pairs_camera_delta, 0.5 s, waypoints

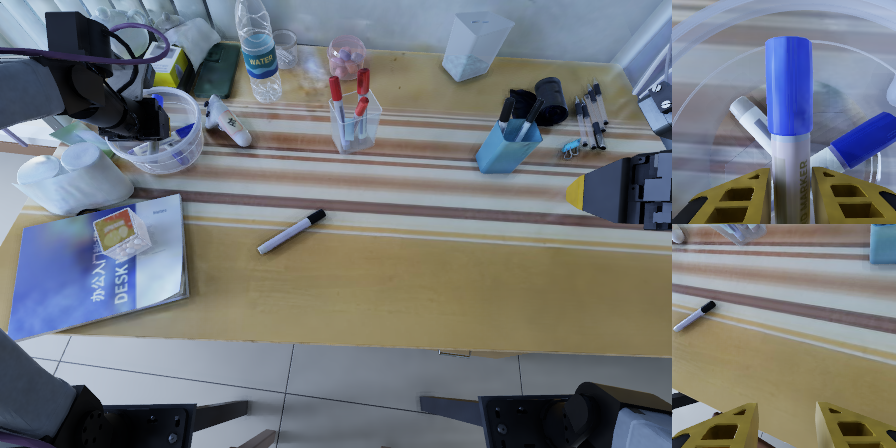R 273 -33 370, -45 -6 89, 89 1 46, 25. L -333 -175 623, -2 -7 100, 100 -2 2, 17. Camera 545, 1 -43 -90

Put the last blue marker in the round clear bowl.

R: position x=+0 y=+0 z=+0 rotation rx=+0.0 ry=-0.1 rz=+0.0 grip=-1 | L: grip=+15
